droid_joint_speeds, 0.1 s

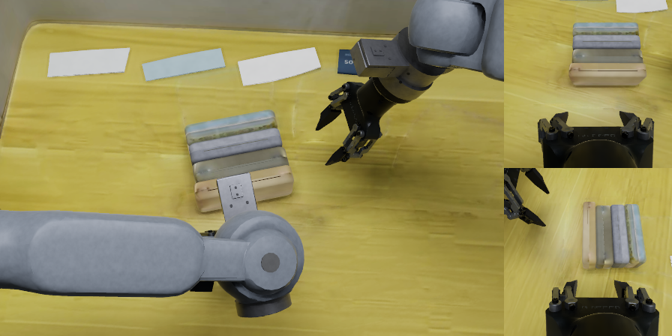R joints 42 44 -109 89 55 -10 -44, 483 -195 128, 3 43 -90, 100 -4 1, 59. L joints -17 -72 82 -114 -146 -16 -75, 386 -29 105, 41 -1 -91, -3 -100 0, 83. Camera 96 21 1005, 39 -10 -91, -25 -97 0

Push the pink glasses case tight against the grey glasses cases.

[0.00, 0.00, 0.00, 0.00, 0.00, 0.00, 0.00, 0.41, 0.00, 0.01, 0.02, 0.02, -0.01, 0.01, 0.02, 0.18]
